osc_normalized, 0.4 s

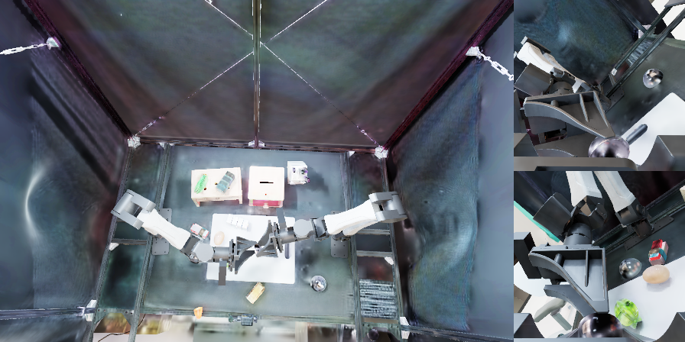R -97 -39 146, -19 97 -15, 78 6 -63, 47. L -87 -14 156, 0 -99 -11, -61 8 -79, 42. Camera -277 -31 1345, 39 1 -92, 2 -100 0

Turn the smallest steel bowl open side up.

[0.000, 0.002, 0.006, 0.003, 0.004, -0.003, 0.09, 0.001, -0.001, 0.000, 0.000, 0.000, 0.000, -0.13]
